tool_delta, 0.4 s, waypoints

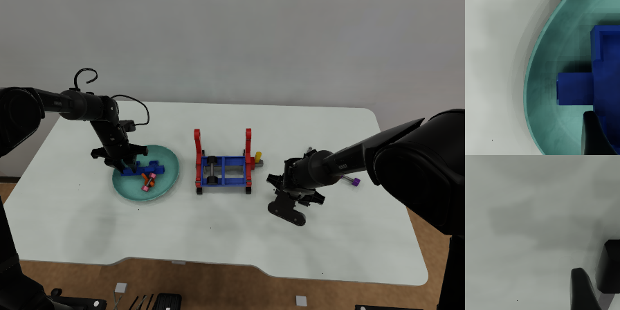R 169 614 303, 18 94 30, -89 3 46, 40. L -305 608 383, 1 99 -11, 100 0 7, 27. Camera 658, 0 82 58, 100 0 0

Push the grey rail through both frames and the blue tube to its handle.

R494508530497499502501 L500500500500500500473
